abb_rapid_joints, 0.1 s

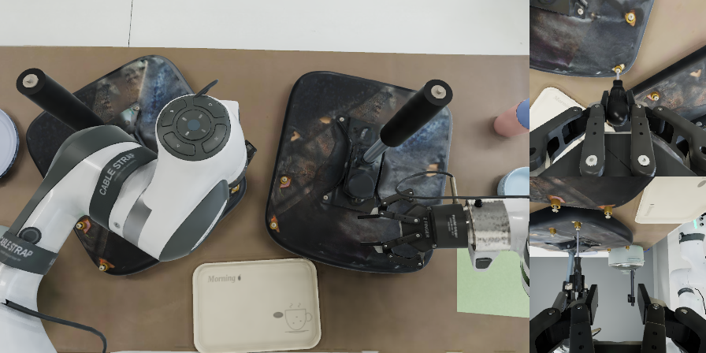R joints -7 -9 5 -134 68 100 56, 450 -181 238, -7 91 -42, -100 -7 1, 45. L joints -36 14 1 -91 -1 105 -78, 545 76 222, 0 0 -100, 72 -69 0, 26. Camera 450 15 874, 15 -1 -99, 1 -100 1
T_ROB_R: MoveAbsJ [-6.5,-8.9,4.8,-134.2,67.5,99.8,56.1], vmax, fine, tool0;
T_ROB_R: g_MoveTo 45.4;
T_ROB_L: MoveAbsJ [-36.4,13.9,1.2,-90.5,-0.5,104.7,-77.8], vmax, fine, tool0;
T_ROB_L: g_MoveTo 26.0;

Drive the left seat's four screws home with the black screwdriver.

T_ROB_R: g_MoveTo 45.2;
T_ROB_L: MoveAbsJ [-36.1,14.1,1.1,-90.2,-0.8,104.2,-72.0], vmax, fine, tool0;
T_ROB_L: g_MoveTo 0.0;
